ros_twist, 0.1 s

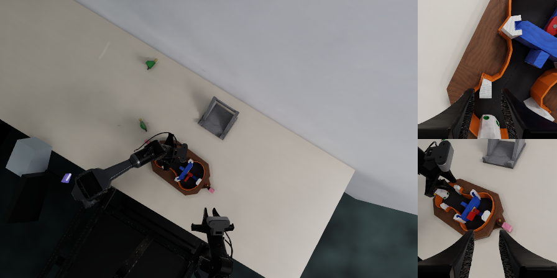R 225 -183 244, 49 48 -72, 42 -86 -29, 29. L 347 83 77, 8 -17 -98, -93 -37 -1, 33. Camera 399 -84 1314, 7 5 -100, 50 -86 -1

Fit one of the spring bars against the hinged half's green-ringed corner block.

right_twist: {linear: {x: 0.000, y: 0.000, z: 0.000}, angular: {x: 0.00, y: 0.00, z: 0.00}}
right_gripper: {position: 0.030}
left_twist: {linear: {x: -0.002, y: 0.001, z: 0.006}, angular: {x: 0.00, y: 0.00, z: 0.00}}
left_gripper: {position: 0.034}
